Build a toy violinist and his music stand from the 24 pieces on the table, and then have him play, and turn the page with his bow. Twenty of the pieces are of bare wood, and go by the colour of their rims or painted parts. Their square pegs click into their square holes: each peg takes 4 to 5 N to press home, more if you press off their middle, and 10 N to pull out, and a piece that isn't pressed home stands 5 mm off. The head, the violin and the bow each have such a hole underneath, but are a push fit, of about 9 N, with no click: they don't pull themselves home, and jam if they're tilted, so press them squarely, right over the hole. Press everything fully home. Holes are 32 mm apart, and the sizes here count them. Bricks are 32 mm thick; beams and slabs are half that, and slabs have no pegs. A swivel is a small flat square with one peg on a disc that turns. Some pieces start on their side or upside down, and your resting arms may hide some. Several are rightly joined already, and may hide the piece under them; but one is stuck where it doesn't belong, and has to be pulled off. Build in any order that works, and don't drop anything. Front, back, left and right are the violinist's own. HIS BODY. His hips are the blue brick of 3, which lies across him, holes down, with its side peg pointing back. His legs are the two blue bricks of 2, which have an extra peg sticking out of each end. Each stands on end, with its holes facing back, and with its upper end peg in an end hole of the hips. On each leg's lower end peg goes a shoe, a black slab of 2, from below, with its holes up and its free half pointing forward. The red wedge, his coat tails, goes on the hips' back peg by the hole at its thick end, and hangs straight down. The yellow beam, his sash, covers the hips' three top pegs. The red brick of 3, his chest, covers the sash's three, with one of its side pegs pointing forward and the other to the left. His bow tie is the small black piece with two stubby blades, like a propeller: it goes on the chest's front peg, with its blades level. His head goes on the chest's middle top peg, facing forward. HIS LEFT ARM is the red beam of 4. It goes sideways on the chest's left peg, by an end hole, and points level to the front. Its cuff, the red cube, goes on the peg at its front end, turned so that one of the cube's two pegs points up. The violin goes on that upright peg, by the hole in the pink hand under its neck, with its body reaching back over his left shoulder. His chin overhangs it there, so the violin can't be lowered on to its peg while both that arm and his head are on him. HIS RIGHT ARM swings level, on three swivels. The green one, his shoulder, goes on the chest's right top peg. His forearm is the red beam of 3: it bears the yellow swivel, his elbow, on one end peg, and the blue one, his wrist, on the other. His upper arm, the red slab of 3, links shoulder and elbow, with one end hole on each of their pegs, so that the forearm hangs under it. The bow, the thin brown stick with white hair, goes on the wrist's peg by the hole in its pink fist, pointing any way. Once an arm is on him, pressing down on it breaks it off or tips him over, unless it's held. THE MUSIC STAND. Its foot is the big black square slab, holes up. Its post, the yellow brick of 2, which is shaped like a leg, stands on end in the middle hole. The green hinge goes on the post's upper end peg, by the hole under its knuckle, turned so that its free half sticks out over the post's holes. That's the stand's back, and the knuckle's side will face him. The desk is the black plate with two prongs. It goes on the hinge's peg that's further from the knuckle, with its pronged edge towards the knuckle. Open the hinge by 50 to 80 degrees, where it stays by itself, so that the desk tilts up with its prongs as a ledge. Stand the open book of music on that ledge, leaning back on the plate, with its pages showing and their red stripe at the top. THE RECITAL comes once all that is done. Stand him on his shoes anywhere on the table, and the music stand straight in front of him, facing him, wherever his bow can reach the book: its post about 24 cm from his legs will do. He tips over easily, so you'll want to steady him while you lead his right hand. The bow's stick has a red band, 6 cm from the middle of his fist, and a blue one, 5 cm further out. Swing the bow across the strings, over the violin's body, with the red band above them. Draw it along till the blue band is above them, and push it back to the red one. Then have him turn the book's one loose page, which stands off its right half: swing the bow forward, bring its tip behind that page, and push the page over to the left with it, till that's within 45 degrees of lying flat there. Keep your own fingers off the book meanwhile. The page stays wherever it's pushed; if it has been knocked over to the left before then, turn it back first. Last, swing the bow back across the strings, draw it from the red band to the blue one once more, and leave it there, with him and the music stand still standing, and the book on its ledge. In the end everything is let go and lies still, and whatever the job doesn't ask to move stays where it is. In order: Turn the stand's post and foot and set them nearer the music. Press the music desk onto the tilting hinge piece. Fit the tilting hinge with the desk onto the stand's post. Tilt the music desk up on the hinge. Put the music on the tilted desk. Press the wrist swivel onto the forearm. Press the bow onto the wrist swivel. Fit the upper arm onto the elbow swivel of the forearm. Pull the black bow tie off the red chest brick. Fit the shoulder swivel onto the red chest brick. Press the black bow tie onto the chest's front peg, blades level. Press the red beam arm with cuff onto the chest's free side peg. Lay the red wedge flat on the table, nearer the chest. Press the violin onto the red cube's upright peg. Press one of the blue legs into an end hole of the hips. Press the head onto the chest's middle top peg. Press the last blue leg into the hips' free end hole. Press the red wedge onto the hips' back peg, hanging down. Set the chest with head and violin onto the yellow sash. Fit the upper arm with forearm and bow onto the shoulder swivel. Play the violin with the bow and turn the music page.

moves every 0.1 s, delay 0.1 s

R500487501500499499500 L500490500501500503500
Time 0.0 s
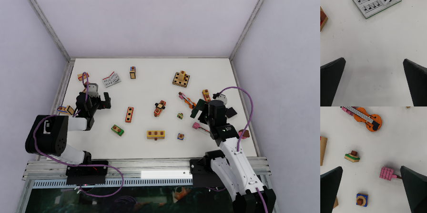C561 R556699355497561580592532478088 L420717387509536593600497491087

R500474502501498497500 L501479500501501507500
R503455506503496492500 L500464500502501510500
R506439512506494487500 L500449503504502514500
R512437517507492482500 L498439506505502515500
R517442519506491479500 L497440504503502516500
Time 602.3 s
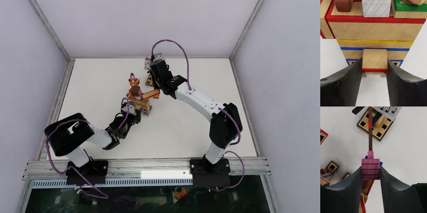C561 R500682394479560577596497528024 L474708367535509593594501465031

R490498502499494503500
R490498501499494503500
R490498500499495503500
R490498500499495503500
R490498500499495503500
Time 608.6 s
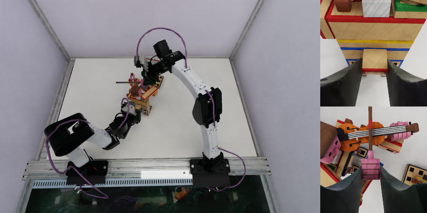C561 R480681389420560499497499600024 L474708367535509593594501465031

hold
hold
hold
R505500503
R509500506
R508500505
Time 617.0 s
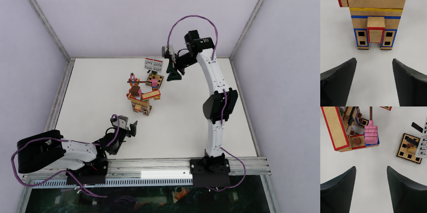C561 R511669390420559498497500600046 L467705347535509593593501464054

hold
hold
hold
hold
hold
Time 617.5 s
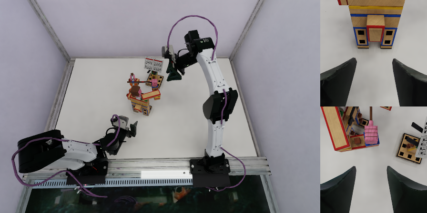C561 R511669390420559498497500600046 L467706347535509593593502464054

hold
hold
hold
hold
hold
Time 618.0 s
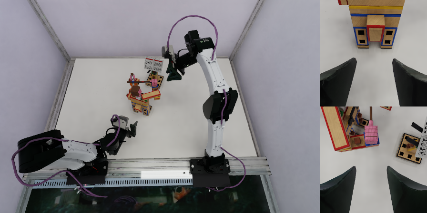C561 R511669390420559498497500600046 L467706347535509593593502464054

hold
hold
hold
hold
hold
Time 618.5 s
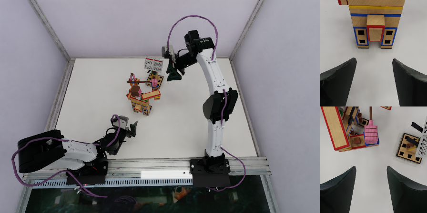C561 R511670390420560498497500600046 L467706347535509593593502464054

done
